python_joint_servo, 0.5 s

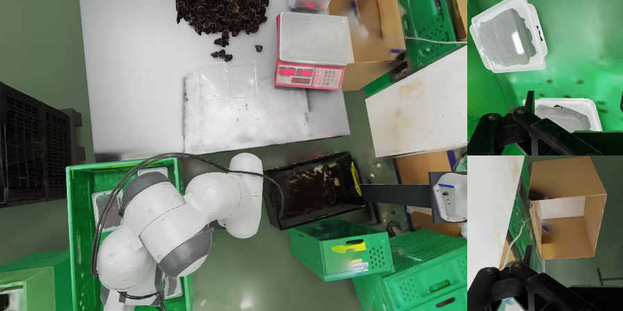R joints 3 -63 9 -161 4 126 7, 346 -446 395, 46 0 -89, 1 100 1, 88. L joints 85 25 43 -132 -53 112 86, -167 902 59, 60 5 -80, -79 20 -58, 87. Camera 37 617 1165, 10 -9 -99, -1 -100 9
right.servo_j([0.048, -1.104, 0.157, -2.805, 0.069, 2.191, 0.116])
right.gripper.move(0.088)
left.servo_j([1.485, 0.441, 0.744, -2.302, -0.920, 1.962, 1.493])
left.gripper.move(0.087)

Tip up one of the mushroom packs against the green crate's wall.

left.servo_j([1.328, 0.358, 0.701, -2.547, -1.032, 2.093, 1.288])
